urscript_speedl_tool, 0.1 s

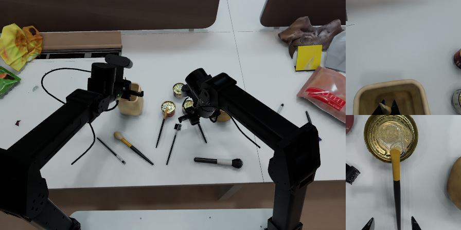R 90 771 380, -9 99 15, 92 2 39, 31. L -159 705 474, 22 68 70, 96 -2 -28, 6. Camera 849, 0 89 45, 100 0 0

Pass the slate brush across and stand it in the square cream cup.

speedl(in_tool([0.000, 0.000, 0.000, -0.02, -0.01, 0.03]), a=5) # right
rq_move(161) # right
speedl(in_tool([-0.008, -0.001, 0.011, 0.00, -0.06, 0.00]), a=5) # left
rq_move(248) # left
